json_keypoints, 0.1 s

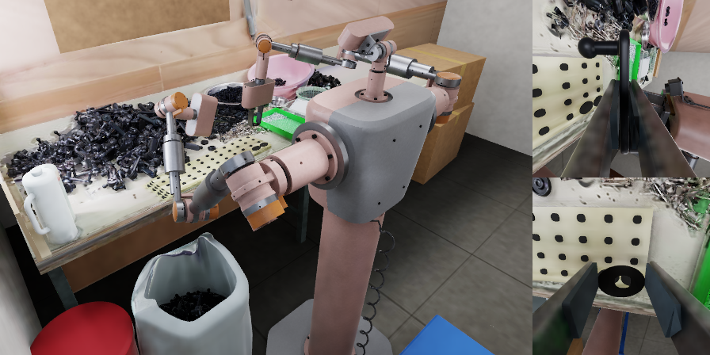R 547 -56 107, 8 11 -99, 13 -99 -10, 39. L 583 61 140, 18 -88 -44, 12 -43 90, 6. Camera -487 752 740, 63 -53 -56, -64 -77 0
{"right": {"points": [537.0, -69.6, 226.3, 542.6, -27.1, 110.5, 550.4, -84.8, 104.5]}, "left": {"points": [561.7, 166.5, 193.3, 584.5, 55.3, 152.1, 581.3, 66.5, 128.6]}}

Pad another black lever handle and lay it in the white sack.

{"right": {"points": [540.8, -61.8, 255.3, 543.0, -7.5, 144.7, 550.7, -61.9, 132.5]}, "left": {"points": [561.8, 166.4, 193.4, 584.1, 56.6, 149.3, 581.6, 65.1, 131.4]}}
